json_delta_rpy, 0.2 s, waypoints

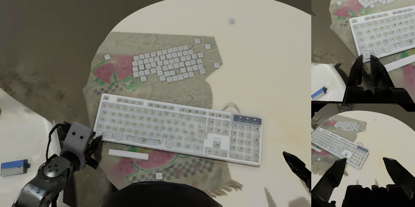R 240 -264 190, 71 36 -61, 43 -90 -4, 82. L 265 191 24, 72 -29 -63, -37 -93 -1, 16. Camera 96 17 699, 38 4 -92, 10 -100 0

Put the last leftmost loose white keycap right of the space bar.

{"right": {"position": {"x": 0.0, "y": 0.0, "z": 0.1}}, "left": {"position": {"x": 1.2, "y": 0.6, "z": 0.3}, "rotation": {"roll": 0.3, "pitch": -0.1, "yaw": -0.1}, "grip": 0.00}}
